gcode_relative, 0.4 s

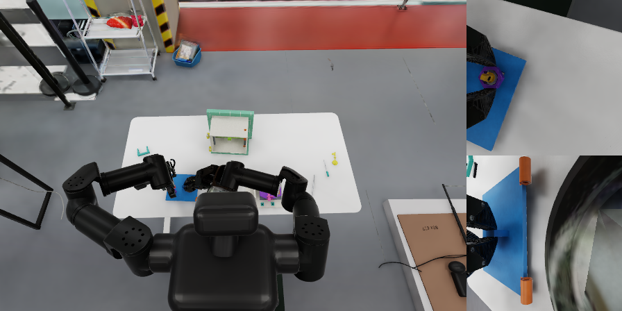R 386 223 29, 3 71 -70, -100 3 -1, 8. L 359 277 30, 1 -1 -100, 94 33 0, 29. Camera -122 -30 1256, 49 1 -87, 1 -100 -1

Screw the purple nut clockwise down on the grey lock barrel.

T1 G91 G1 X-0.3 Y-0.2 Z1.0 A-0.1 B0.1 C0.0 S0.0
T2 G91 G1 X0.1 Y0.3 Z-0.4 A0.1 B-0.1 C-15.4 S0.0
